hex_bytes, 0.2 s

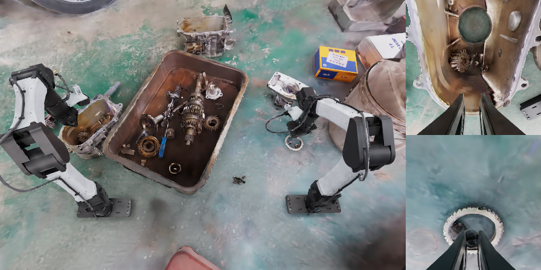R 394 883 465, 0 100 2, 94 -1 33, 15. L -498 749 449, 0 100 -1, 82 -1 -57, 18. Camera 928, 0 88 47, 100 0 0

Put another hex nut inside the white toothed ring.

7FF7FD8257FF7E380CFFF800800800800800800D2F
